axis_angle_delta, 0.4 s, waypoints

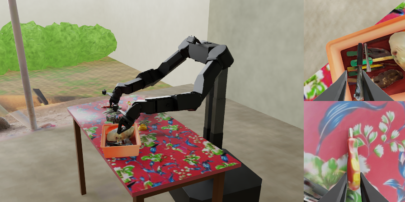R 576 -313 17, 30 -32 -90, -43 -89 17, 21. L 675 335 124, 57 -15 -81, -48 -86 -18, 25. Camera 993 1686 795, -32 -88 -34, -94 34 0

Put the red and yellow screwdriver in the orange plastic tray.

right position: -0.3 0.0 5.2; rotation: 0.65 -0.21 0.73 0.9; gripper: 0.0
left position: 0.0 0.0 0.1; gripper: 2.5
